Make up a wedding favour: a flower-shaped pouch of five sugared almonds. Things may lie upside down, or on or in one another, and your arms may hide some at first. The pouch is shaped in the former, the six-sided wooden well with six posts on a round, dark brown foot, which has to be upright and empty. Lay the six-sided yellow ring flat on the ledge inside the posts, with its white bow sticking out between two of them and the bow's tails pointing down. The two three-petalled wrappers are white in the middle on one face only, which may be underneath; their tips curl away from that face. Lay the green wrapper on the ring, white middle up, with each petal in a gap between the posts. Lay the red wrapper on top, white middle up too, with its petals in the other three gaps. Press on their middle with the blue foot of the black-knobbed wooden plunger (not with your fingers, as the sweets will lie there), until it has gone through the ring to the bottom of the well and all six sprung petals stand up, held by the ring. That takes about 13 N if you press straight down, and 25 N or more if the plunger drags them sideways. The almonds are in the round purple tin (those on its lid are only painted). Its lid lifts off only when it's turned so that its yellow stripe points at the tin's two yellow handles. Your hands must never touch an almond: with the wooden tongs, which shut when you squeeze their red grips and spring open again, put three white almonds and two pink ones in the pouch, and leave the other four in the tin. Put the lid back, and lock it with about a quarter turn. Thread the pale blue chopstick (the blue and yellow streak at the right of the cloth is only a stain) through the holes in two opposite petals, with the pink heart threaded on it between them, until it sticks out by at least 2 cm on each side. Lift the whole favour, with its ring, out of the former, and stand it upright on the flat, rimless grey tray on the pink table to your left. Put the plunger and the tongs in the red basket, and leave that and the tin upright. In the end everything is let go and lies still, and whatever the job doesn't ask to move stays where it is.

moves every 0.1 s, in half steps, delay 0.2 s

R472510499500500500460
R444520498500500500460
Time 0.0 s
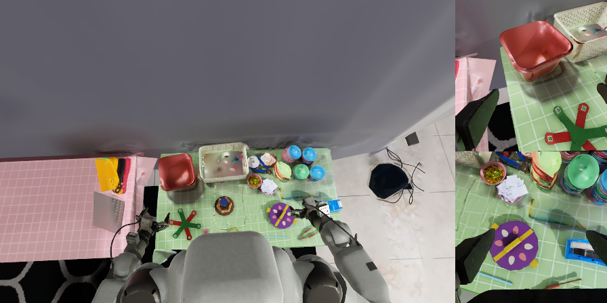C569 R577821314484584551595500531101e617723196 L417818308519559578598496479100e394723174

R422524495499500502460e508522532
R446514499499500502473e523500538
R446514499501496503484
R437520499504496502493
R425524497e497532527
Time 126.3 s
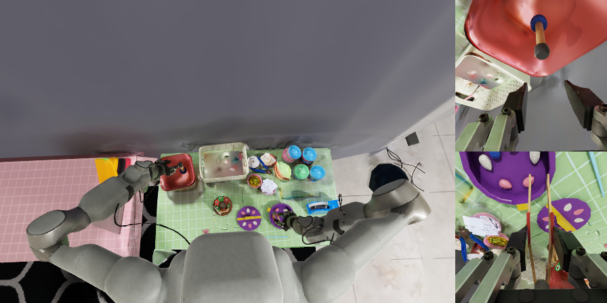C569 R552843302461588527442499419030e622696291 L428823364530583547415501553041e366707266

R514504497501502498500
R514504497
R512504497
R510502498
R505502498
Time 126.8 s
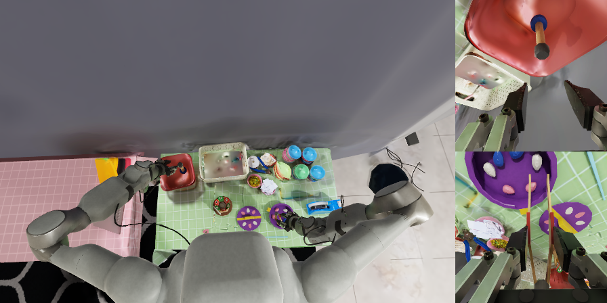C569 R554843302461588528441500420030e623696290 L428823364530583547415501553041e366707266

hold
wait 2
R502526501
R502552501502502501500
R503550499
R503536497
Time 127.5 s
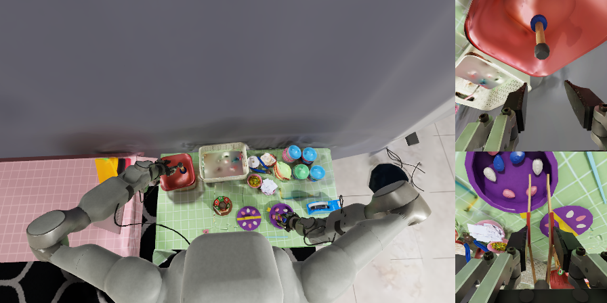C569 R555846302461588529440500420030e622698290 L428823364530583547415501553041e366707266

R501516503500500500488
R501506503500500500488
R497502501500500500491
R498500499500500500491
R498500499500500500491
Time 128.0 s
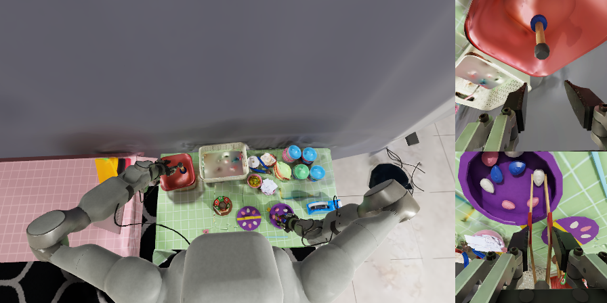C569 R556852302461588529440500420027e620703292 L428823364530583547415501553041e366707266

R496456500
R493414501
R460424511
R433456519e499492502
R429474520503500503490e491510511
R429480518
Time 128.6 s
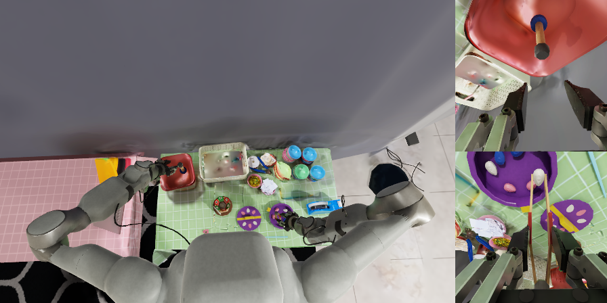C569 R552841303462588529439500420027e623696290 L428823364530583547415501553041e366707266

R428486515500498504490
R425486518
R429490518
R425488518501500503490
R427486519
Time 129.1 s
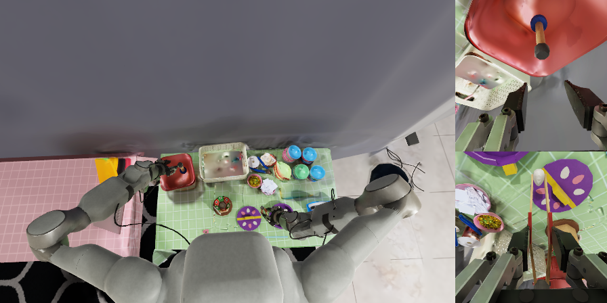C569 R535837308460587530439500420027e617699296 L428823364530583547415501553041e366707266

R428488517501498503490
R425488518e471528522
R429488518503500503490e472528519
R430488520
R429490520
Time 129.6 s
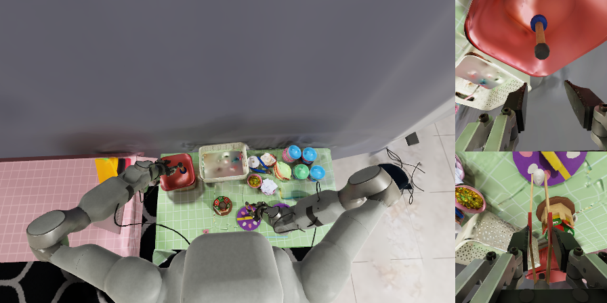C569 R517834313459586531440500420027e608705304 L428823364530583547415501553041e366707266

R430488522503498503490
R432488523
R434490522
R434490522
R459492515e481520505
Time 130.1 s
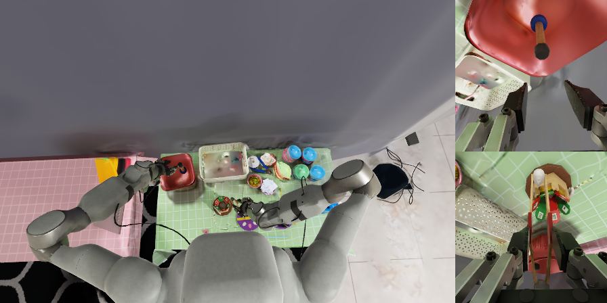C569 R500832318457585532440499420027e598710311 L428823364530583547415501553041e366707266

R469496511502500501490e488518502
R469496511
R467494510
R474496511502500501490
R482498507
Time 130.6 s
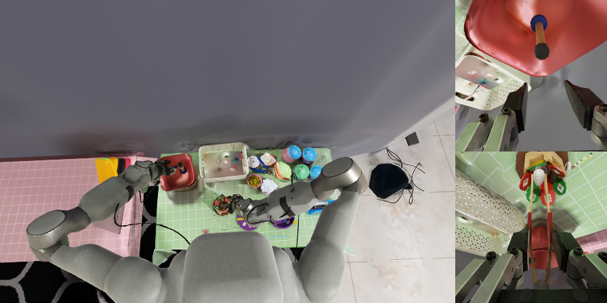C569 R489830321457584532440500420027e592714314 L428823364530583547415501553041e366707266

R484498506
R487498505
R490498504
R490498502
R490498504
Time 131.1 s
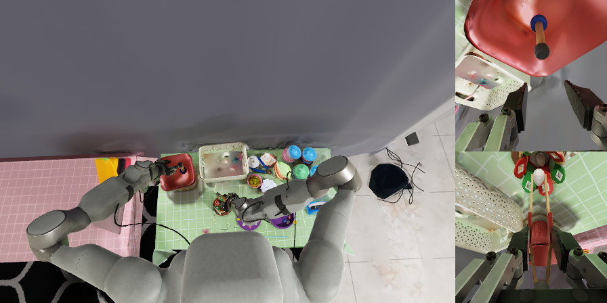C569 R485829323456584533440500420027e588715316 L428823364530583547415501553041e366707266

R490498504502500501490
R494500504
R497500503
hold
hold
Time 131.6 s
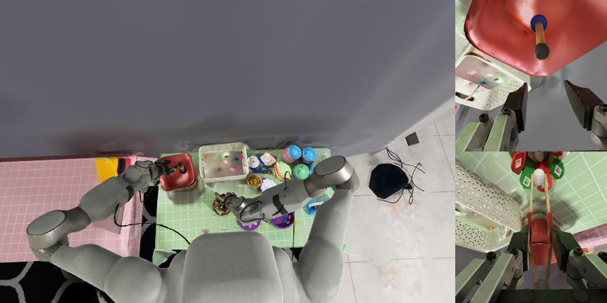C569 R483829323456583533440500420027e587715316 L428823364530583547415501553041e366707266

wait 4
R500530500
R501560498
R507566494
R508562497
R504560500500502500490
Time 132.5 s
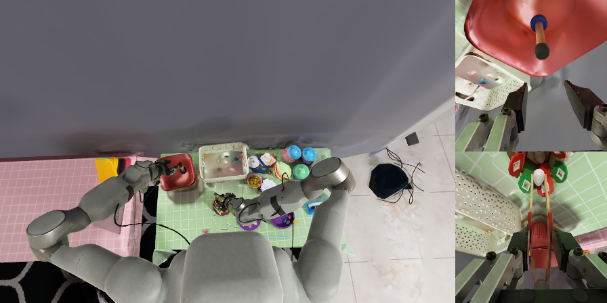C569 R482835324456583534440500420027e585719316 L428823364530583547415501553041e366707266

R506540496500502500514e498526488
R507516494498500499506
hold
hold
hold
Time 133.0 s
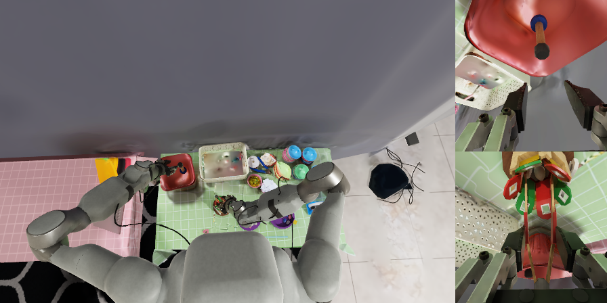C569 R482844323455583534439500421035e583725314 L428823364530583547415501553041e366707266

hold
R502452501500500500494
R502404501500500500494
R522418499
R549460493499496502500
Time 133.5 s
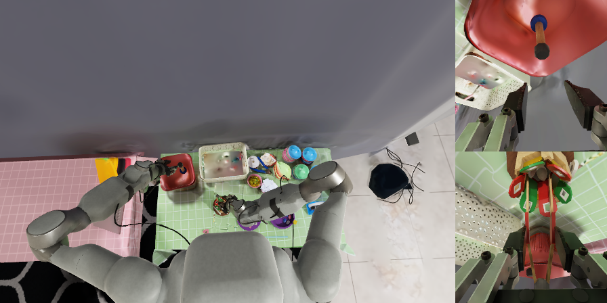C569 R484839323457584534439500421032e585722314 L428823364530583547415501553041e366707266

R568490488497496497500
R567498490
R569508490499496497500e558482466
R575516488497496497500e560484462
R550512491
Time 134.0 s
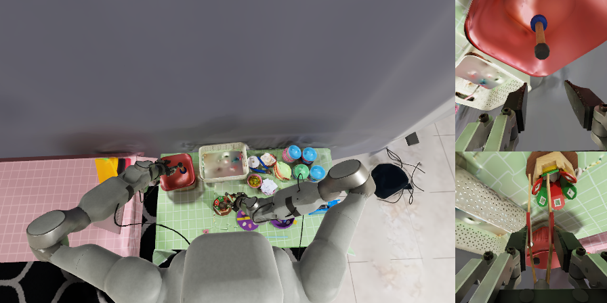C569 R497831323456584533441500419030e598712311 L428823364530583547415501553041e366707266

R550510491498498499500
R562510492498496499500
R577516492499496497500
R552510496
R554510497499500497500
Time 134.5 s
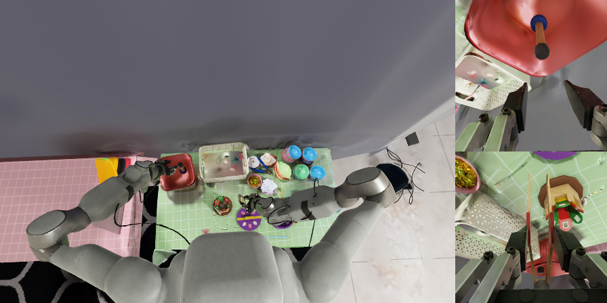C569 R512834321456585530444500417030e609707303 L428823364530583547415501553041e366707266

R561510495499498497500
R578514496499498497500
R554510497e529490467
R555512497499498497500e529492467
R561512494
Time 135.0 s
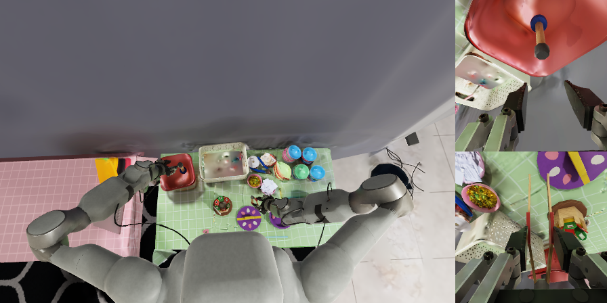C569 R527836320456585528446500416030e617702296 L428823364530583547415501553041e366707266

R578516496497498497500
R554512497
R552510500
R561512494501496498500
R577516493
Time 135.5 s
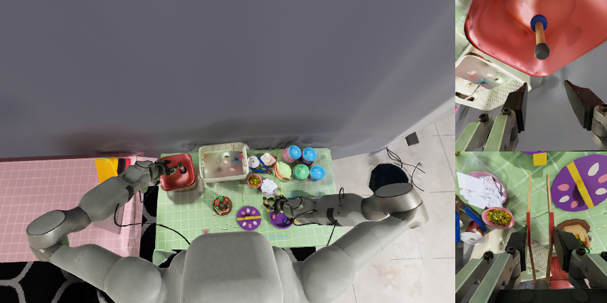C569 R541839319457586526448499415030e623699288 L428823364530583547415501553041e366707266

R555510497e518494468
R546508498499500497500e516496472
R538508497
R538508499499498497500
R532506496
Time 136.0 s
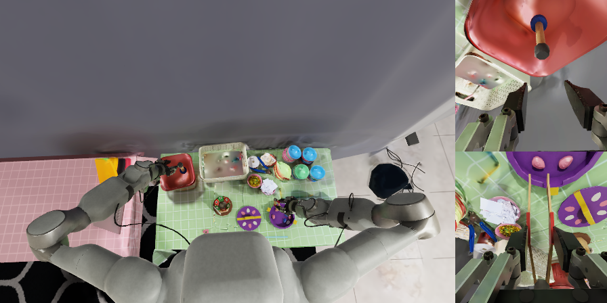C569 R554841318457587525449500414030e628697281 L428823364530583547415501553041e366707266

R525504498
R520506498
R516504498
R514504497
R512502497
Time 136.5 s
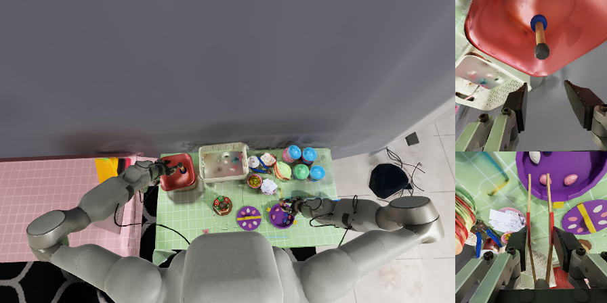C569 R561843318458587525450500413030e629696278 L428823364530583547415501553041e366707266

R510502496498498499500
R512502497
R512504498
R508504497
R503502497
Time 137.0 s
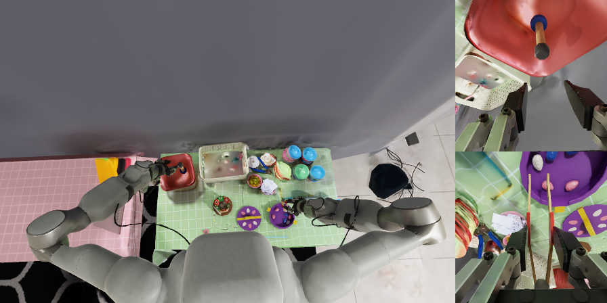C569 R563843318458588524451500413030e630696277 L428823364530583547415501553041e366707266

R502502496
R502502496
R500500496
R500500496
R500500496
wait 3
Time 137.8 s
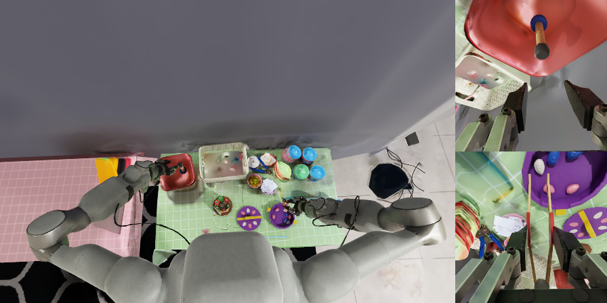C569 R564843318458588524451500413030e629696278 L428823364530583547415501553041e366707266

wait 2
R500526500
R497552501
R503552499
R506536501
R506518502500500500488
R503506503502500501488
R501502503502500501491
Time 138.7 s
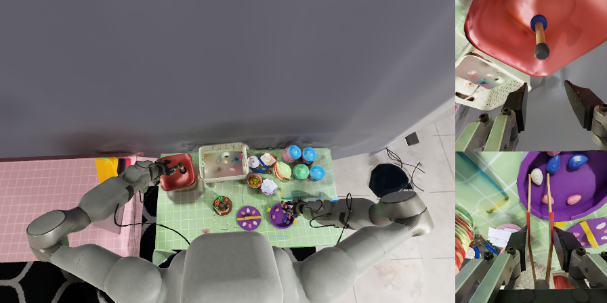C569 R564852317458588523451499413028e626701283 L428823364530583547415501553041e366707266

R501502503501500498491
R503502503501500498491
R497456503
R492410503
R454422506
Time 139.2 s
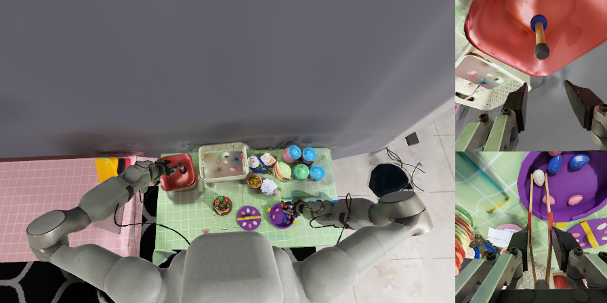C569 R564851317458588524451500413027e626701283 L428823364530583547415501553041e366707266

R425458507502500505490e502500494
R417476502e493514512
R448488500
R445490501
R438492502501500503490
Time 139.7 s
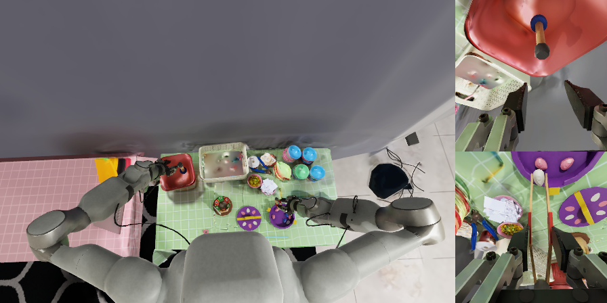C569 R553839319457587525451500413027e629696278 L428823364530583547415501553041e366707266

R417486502
R447492497
R446492499
R439492500501500503490
R419486500e477528527
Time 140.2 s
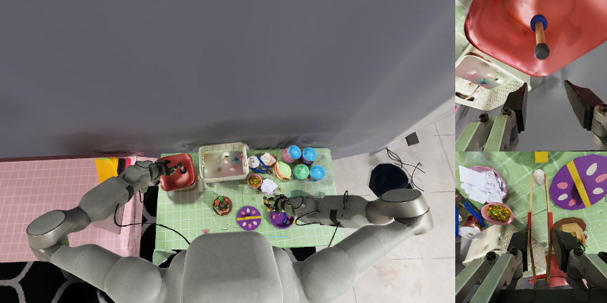C569 R540837320456586525451500413027e625699285 L428823364530583547415501553041e366707266

R449492498
R444492500
R436492501501500503490
R418486500
R449492498
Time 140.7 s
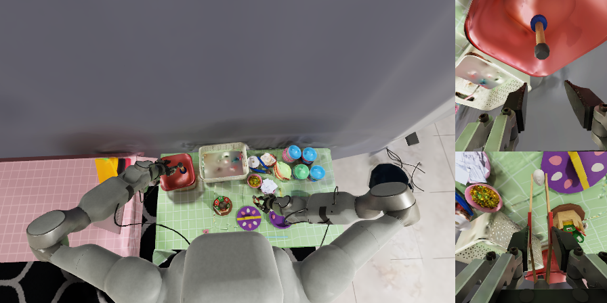C569 R525835321455586526450500413027e620704291 L428823364530583547415501553041e366707266

R446490499
R438492502
R419488500500498504490e466534525
R448492500e481526509
R452494499
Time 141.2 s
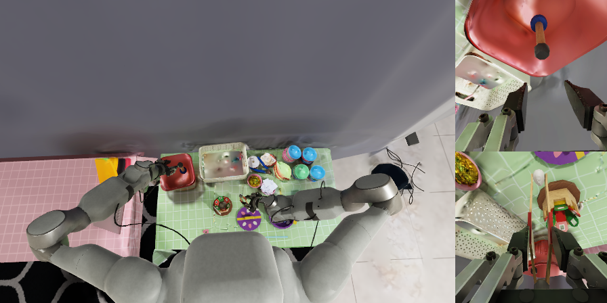C569 R510833321454585526451500413027e612709299 L428823364530583547415501553041e366707266

R439492505502500501490
R424488505
R451494503
R462494503
R464496502502500501490
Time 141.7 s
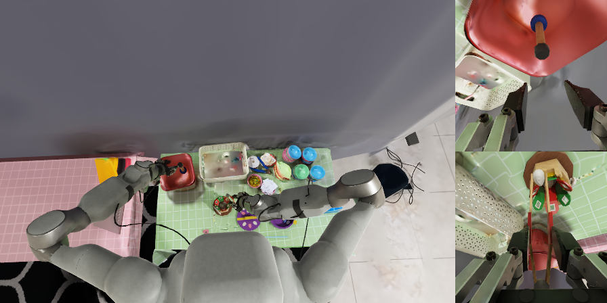C569 R495831322452584526451500413027e605715304 L428823364530583547415501553041e366707266

R462494501
R471496501
R477496503
R480498502e492514499
R484500502e494514498
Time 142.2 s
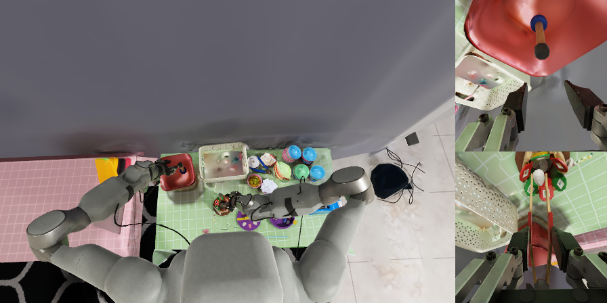C569 R487829322452583527451500413027e599718307 L428823364530583547415501553041e366707266

R487498501
R488498502501500503490
R488498502
R487500499
R487498499
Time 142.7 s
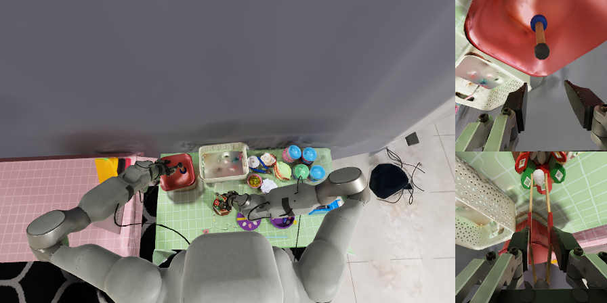C569 R484829323451583528451500413027e597721308 L428823364530583547415501553041e366707266

R494498499
hold
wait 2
R498530499
R498560499500498500490
R503562497
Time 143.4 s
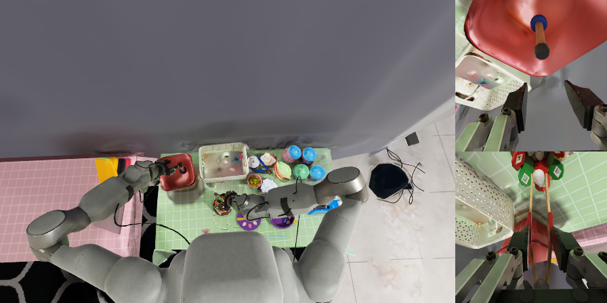C569 R482829323451582528451500413027e596722308 L428823364530583547415501553041e366707266

R507556499
R501554498
R503538497500498500514
R503516497500498500506
hold
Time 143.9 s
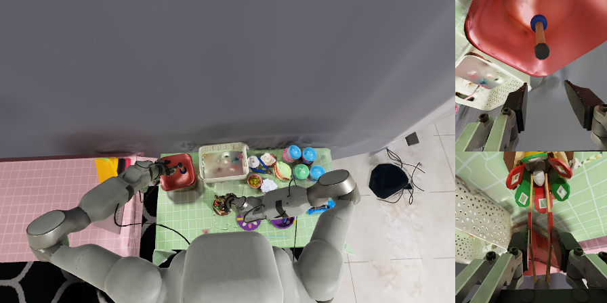C569 R482843323450582527452500412028e592728308 L428823364530583547415501553041e366707266

hold
hold
hold
R500456500500500500494
R500410500500500500494
R523420501502488501500
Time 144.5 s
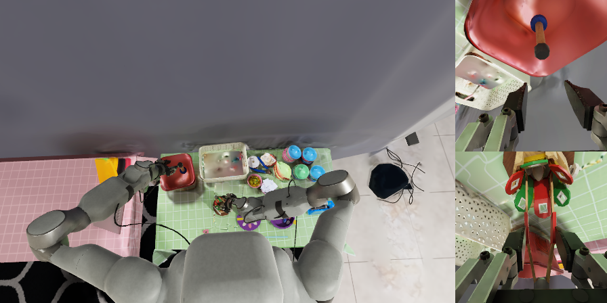C569 R482843322451583527452500412033e593727307 L428823364530583547415501553041e366707266

R550458495500478500500e562446481
R563488494500482496500e553460477
R557498494501482498500
R563506490499476497500
R572514494500478496500
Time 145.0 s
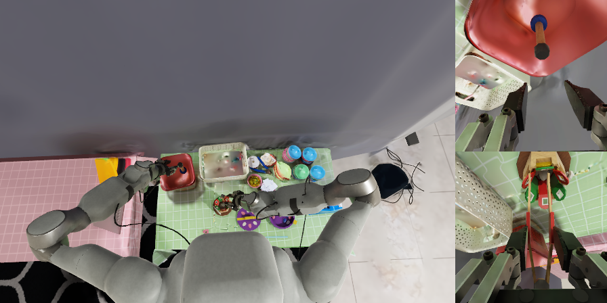C569 R491831321448583520464500407030e604716305 L428823364530583547415501553041e366707266

R572514500502480496500
R574516495501478498500
R574514499502480496500
R574514501500480496500
R572512498500476496500
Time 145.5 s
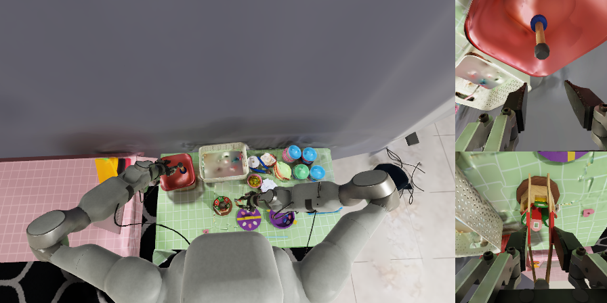C569 R508834317446584508486500401030e612707301 L428823364530583547415501553041e366707266

R574514501502478496500
R572514500502480496500e523486477
R575516497500478496500e520490478
R570514499502480496500
R572514500502480496500
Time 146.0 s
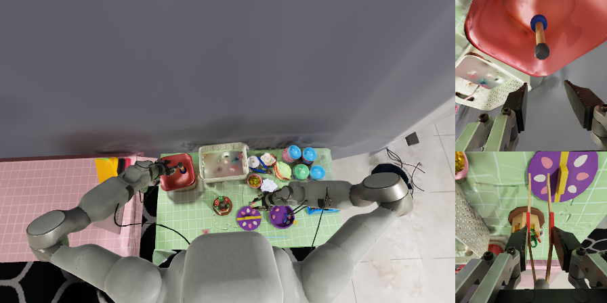C569 R525838314448585496508500400030e617701297 L428823364530583547415501553041e366707266

R571514496499478497500
R569514501502480496500
R545508506502490496500
R534506501501492498500
R533504499500488500500
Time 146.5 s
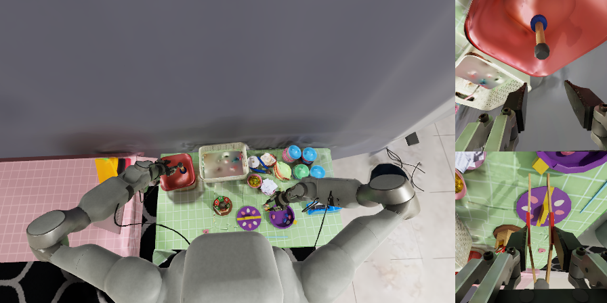C569 R541841313451586486527500404030e619699295 L428823364530583547415501553041e366707266

R537506500501490498500e490486513
R529506504501494498500e488484517
R522504500501494498500
R519504502501494498500
R514502502
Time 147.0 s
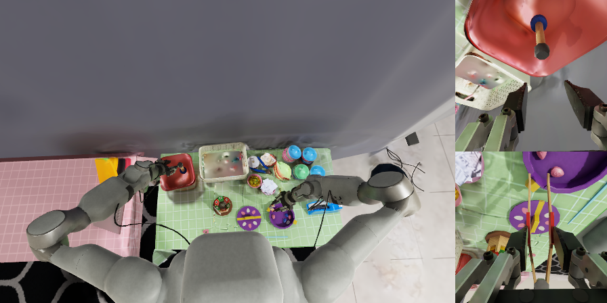C569 R548842312453587482535500406030e617696297 L428823364530583547415501553041e366707266

R512500503500496500500e487488516
R510500502e482486521
R511502505501496498500
R513502501
R508500501
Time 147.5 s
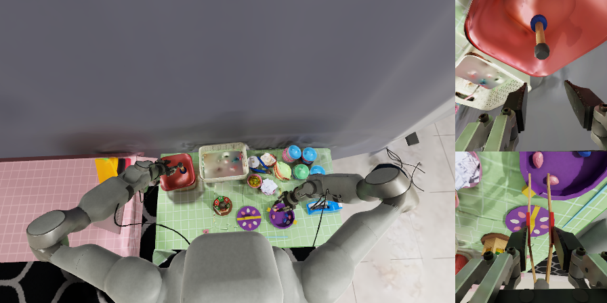C569 R551843311454587480539499408030e616695299 L428823364530583547415501553041e366707266

R506500502e491492511
R503500503e491492511
R500500504
hold
hold
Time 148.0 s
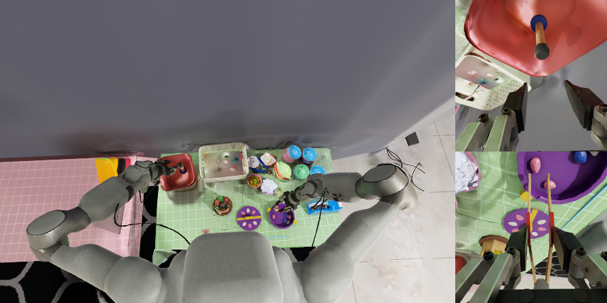C569 R552843311455587480539499408030e614694301 L428823364530583547415501553041e366707266

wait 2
R499524502502500496500
R499550502503500493500
R501548494
R502534494
R503516499500500500487e482508516
R498506499500500500487e486498513
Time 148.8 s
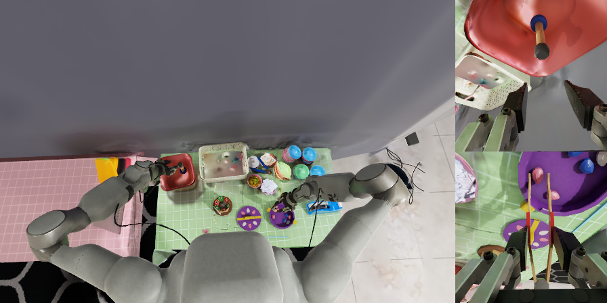C569 R552851312458589481539499408030e611698304 L428823364530583547415501553041e366707266

R503502497500498500491
R503500497500500500491
R503502497500500500491
R497454497
R490408498
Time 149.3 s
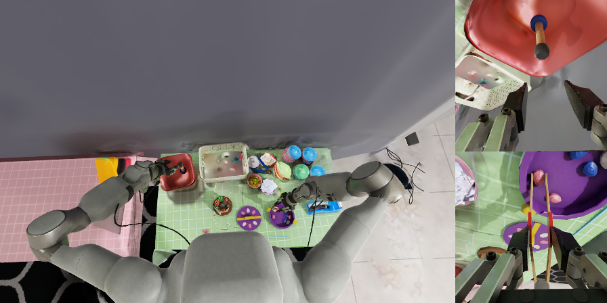C569 R552852312457588481540500408027e609698305 L428823364530583547415501553041e366707266

R456422505
R430460505498498504490
R422478499e468494530
R449486502
R449488502500498504490
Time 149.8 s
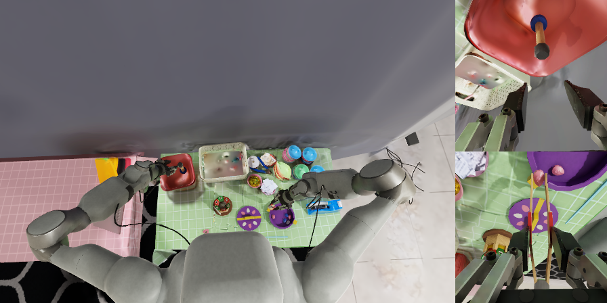C569 R544839312457588481539499408027e610690304 L428823364530583547415501553041e366707266

R438490504
R420486505
R444490498498500504490
R446492499
R436492501
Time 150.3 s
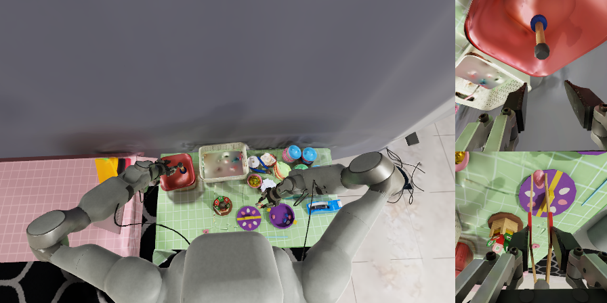C569 R530836314456587481539500408027e604690310 L428823364530583547415501553041e366707266

R420486505500498504490
R445490501
R448492500
R436492501498500504490
R419486502498498506490
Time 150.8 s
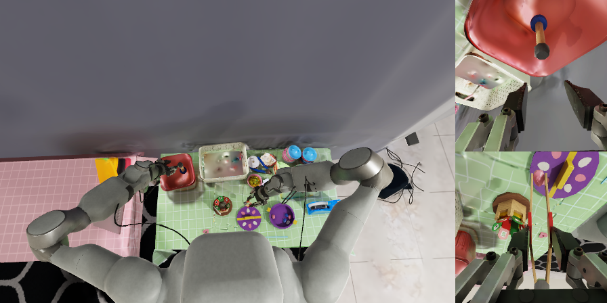C569 R516834315454587480539500408027e598691314 L428823364530583547415501553041e366707266

R451494503
R450492505
R439492505499500502490
R425486503e470518513
R451492503e482516507
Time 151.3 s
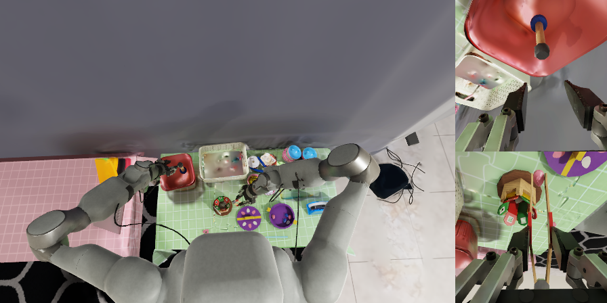C569 R501832316453586479539499408027e591694318 L428823364530583547415501553041e366707266

R456494501
R460496502499500502490
R460494502
R471496503
R476496501
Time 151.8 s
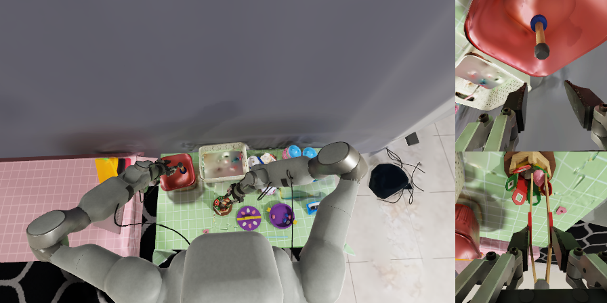C569 R489830317451585479539500408027e585696321 L428823364530583547415501553041e366707266

R480496500499500502490
R483498499
R486498498
R486498498
R487498501
